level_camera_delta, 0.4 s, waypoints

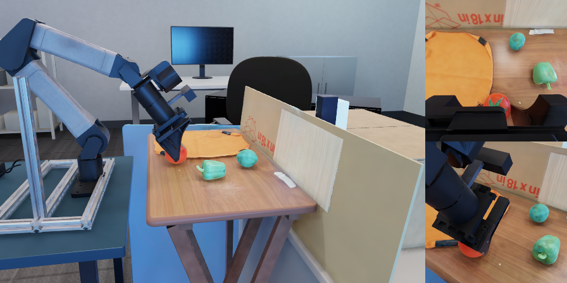R -103 293 895, 58 81 11, 19 0 -98, 61. Camera 317, 0 28 96, 100 -1 0

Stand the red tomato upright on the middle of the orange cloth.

R503492500500500498478
